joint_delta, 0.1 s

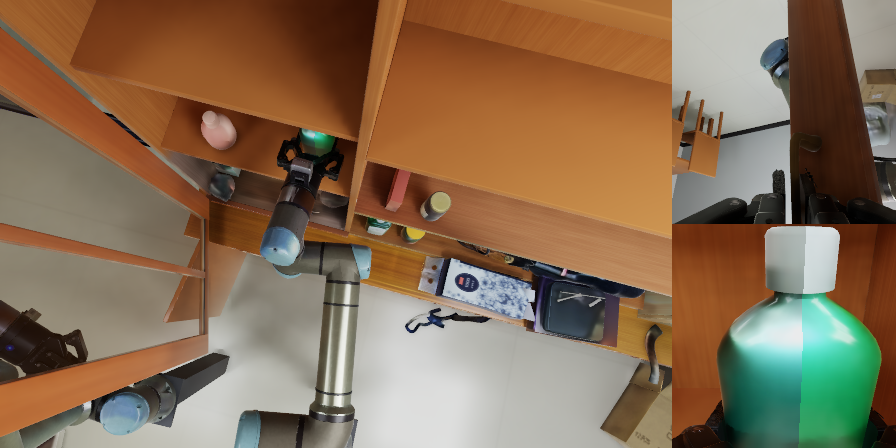R joints 98 -69 66 -158 -99 184, 808 -105 996, 94 -4 -32, -4 -100 0, 79. L joints 85 -100 57 -14 -141 132, 197 212 1062, -42 -74 -53, 87 -50 0, 12. Camera 444 -223 1919, 18 4 -98, 22 -98 0

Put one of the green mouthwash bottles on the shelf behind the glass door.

R500499520482500500460 L500500500500500500499
